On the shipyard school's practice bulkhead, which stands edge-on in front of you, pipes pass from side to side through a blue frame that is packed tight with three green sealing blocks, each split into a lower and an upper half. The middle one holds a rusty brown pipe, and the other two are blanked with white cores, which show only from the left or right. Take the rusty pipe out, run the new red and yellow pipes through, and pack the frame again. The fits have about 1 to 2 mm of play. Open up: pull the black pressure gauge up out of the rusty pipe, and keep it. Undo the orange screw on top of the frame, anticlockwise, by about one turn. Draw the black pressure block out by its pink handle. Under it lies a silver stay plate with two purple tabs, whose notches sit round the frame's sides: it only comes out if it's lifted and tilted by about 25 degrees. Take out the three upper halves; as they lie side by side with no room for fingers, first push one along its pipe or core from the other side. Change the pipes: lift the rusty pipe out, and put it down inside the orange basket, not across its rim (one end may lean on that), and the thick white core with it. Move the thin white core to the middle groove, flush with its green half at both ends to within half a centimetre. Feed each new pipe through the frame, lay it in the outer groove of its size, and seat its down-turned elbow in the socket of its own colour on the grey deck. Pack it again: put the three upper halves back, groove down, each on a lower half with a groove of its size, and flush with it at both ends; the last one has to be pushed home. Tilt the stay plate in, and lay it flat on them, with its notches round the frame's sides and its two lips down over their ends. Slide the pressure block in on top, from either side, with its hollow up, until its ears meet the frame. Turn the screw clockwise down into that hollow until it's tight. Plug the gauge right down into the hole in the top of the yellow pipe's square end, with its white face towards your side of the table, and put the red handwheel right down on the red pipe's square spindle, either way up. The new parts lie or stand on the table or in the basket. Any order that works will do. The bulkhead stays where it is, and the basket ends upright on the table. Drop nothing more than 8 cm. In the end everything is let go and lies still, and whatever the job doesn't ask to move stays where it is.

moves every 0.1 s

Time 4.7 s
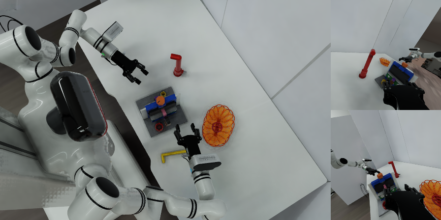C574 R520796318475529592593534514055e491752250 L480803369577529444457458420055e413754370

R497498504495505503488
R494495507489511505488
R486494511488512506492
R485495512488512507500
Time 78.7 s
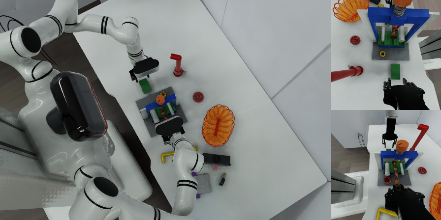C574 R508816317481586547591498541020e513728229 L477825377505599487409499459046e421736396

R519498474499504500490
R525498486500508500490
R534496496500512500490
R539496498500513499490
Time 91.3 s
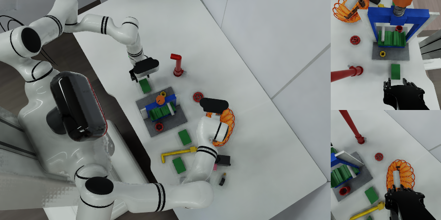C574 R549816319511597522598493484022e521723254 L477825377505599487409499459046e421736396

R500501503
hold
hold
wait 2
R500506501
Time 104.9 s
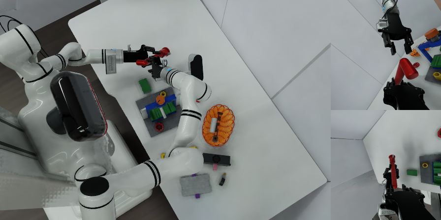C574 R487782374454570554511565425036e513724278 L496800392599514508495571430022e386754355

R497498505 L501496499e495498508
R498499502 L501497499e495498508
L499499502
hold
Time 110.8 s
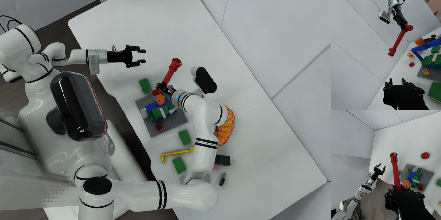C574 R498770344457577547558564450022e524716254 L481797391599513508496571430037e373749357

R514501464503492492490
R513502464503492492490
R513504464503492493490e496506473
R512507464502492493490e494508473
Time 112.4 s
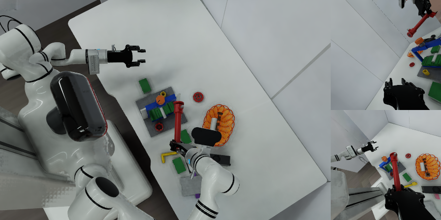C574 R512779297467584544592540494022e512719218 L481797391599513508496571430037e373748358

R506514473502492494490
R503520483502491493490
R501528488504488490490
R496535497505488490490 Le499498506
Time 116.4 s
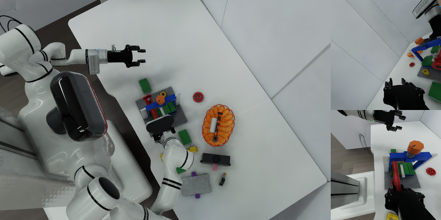C574 R497818320479587545592501540022e497746232 L481797391599513508496571430037e372747361

R494501514
R495502514
R494501515
R496501510
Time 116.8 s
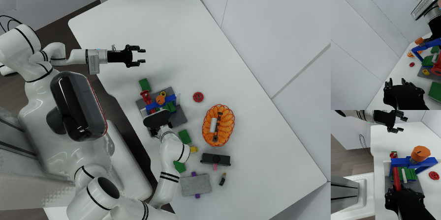C574 R495819325479587545592501540022e497747236 L481797391599513508496571430037e372747361

R498502507
R499505504
R500506502
R500506501
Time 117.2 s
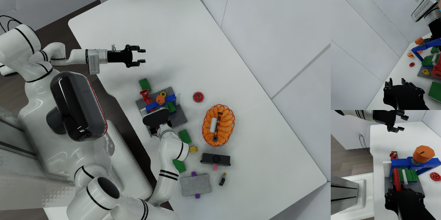C574 R494820326479587545592501540022e496748238 L481797391599513508496571430037e372747361

R500505501
R500506500
R501506500
R501504500
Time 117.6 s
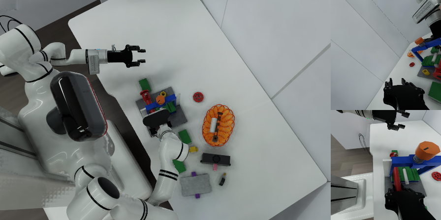C574 R494823326479587545592501540022e496748238 L481797391599513508496571430037e372747361

hold
hold
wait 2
R500500500500500500514
R500500500500500500512
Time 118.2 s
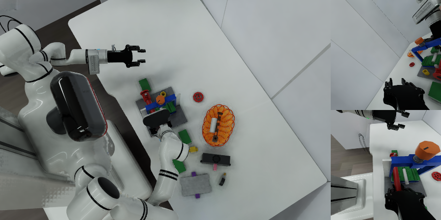C574 R495823326480587545592501540027e496748238 L481797391599513508496571430037e372747361

R500500500500500500510
hold
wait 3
R504488492500498500500
R507476484500496499500
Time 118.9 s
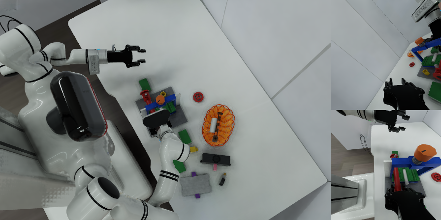C574 R495819325478586546591501542033e497747237 L481797391599513508496571430037e372747361

R513481478498491496500
R513491477496485494500
R515494480496483493500
R515494482496483493500
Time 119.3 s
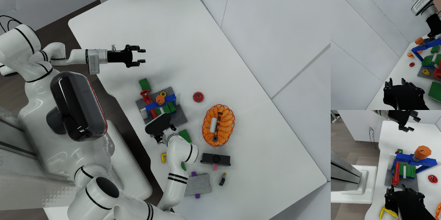C574 R499815317476590537579496561033e504741235 L481797391599513508496571430037e372747361

R516497483496484494500
R516499484496484494500
R518502486496484494500
R519503488496483494500
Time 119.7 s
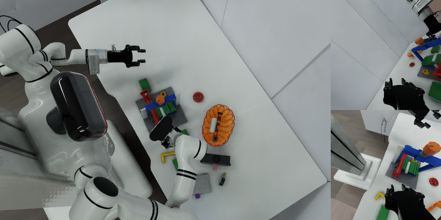C574 R505815311476593527561493579033e510736238 L481797391599513508496571430037e372747361

R520505490497483493500
R520506492497483493500
R521507492496484494500
R521506492496484494500
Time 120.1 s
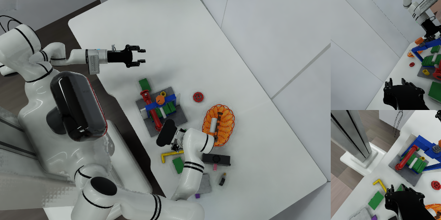C574 R513818308479596517539493592033e515732243 L481797391599513508496571430037e372747361

R520506492497484494500
R520507492497483494500
R520507492496484494500
R520506494497484494500
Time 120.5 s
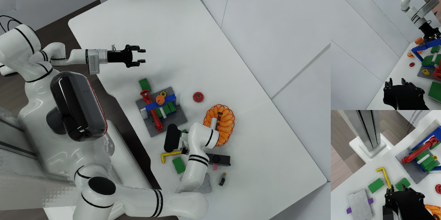C574 R521821304484598507515495599033e517729248 L481797391599513508496571430037e372747361

R518506495497484494500
R516506495497487495500
R512504497498490496500
R507502499499495497500
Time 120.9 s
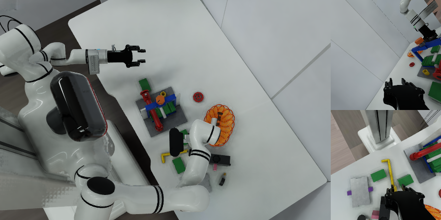C574 R526823302489599502497498600033e518728252 L481797391599513508496571430037e372747361

R506502499500496498500
R506502498500494498500
R507502497499495498500
R508502497499496498500
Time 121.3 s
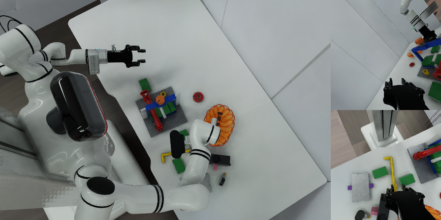C574 R528824301491600500490499600033e518728252 L481797391599513508496571430037e372747361

R507502498499495498500
R506502498499495498500
R505501499499496498500
R504501499
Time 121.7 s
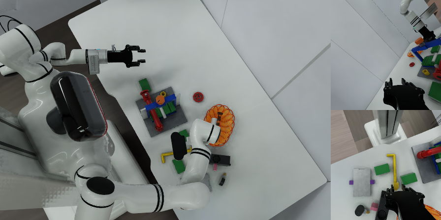C574 R530825300494600499484500599033e518727253 L481797391599513508496571430037e372747361

hold
hold
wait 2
R500509500
R500518500
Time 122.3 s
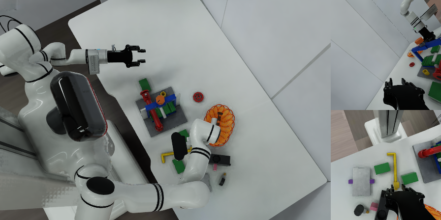C574 R531827300494600499484501599033e518728254 L481797391599513508496571430037e372747361

R498519500
R497515500
R498508500
R499503500
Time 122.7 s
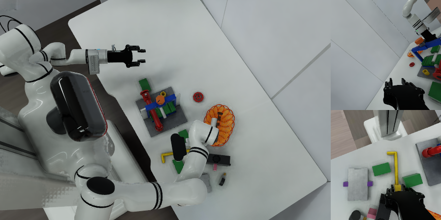C574 R530832301494600499484501599033e516730255 L481797391599513508496571430037e372747361

R500501500500501500468
R500500500500500500468
R500500500500500500480
R500500500500500500480
R500500500500500500480
R500485500501501500490 L500500499495502503492
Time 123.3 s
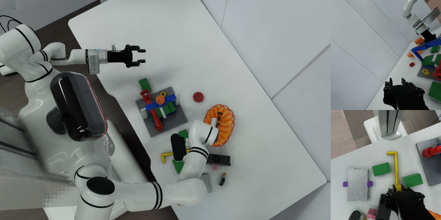C574 R530831301494600499484500599021e516730255 L481797390599514507495570429036e371746362

R500470501 L500500498490504507492
R503474498501501499490 L500500499493503506494
R504473499503501498490 L499501500494502506500
R502468501505502497490 L500500498491503507500
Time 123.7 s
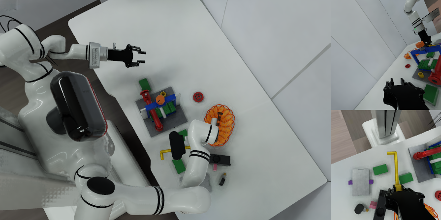C574 R529819302496600503485496599021e519726250 L481797389597523500486559420030e368742368

R503464500505503497490 L500498500492504507500
R503478497502501498490 L499500501496502504500
R503477498502501498490 L500500500495502504500
R501469500504502498490 L501500497491503506500
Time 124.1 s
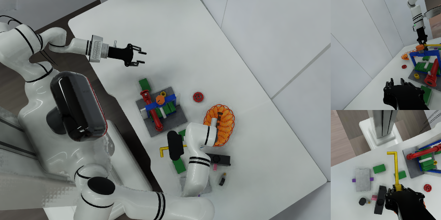C574 R529808303499600509487491599021e521722244 L481797389595530494479549415029e366737376

R502463501505503497490 L501498499491504507500
R503478498503502498490 L500499500496503504500
R502478499503501498490 L500498500496503504500
R501470500504502498490 L500499498492503506500
